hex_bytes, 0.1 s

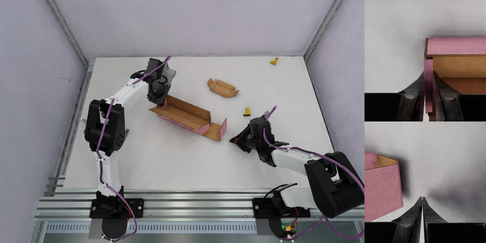R 178 923 438, -32 69 65, 67 65 -36, 0. L -125 886 608, 21 89 40, 89 0 -46, 8. Camera 946, -3 87 50, 100 4 0

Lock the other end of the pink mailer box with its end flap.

8008008008058067F7FFF800800800800800800FFF
